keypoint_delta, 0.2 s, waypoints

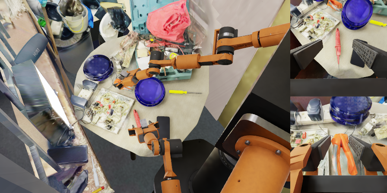R -147 1141 781, -58 74 34, 49 -1 87, 46. L -17 1078 495, -16 77 62, 96 -1 27, 71. Camera 1202, 0 86 52, 100 0 0

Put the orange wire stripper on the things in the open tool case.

R495467507519509511502510479 L500502500505502499496501497
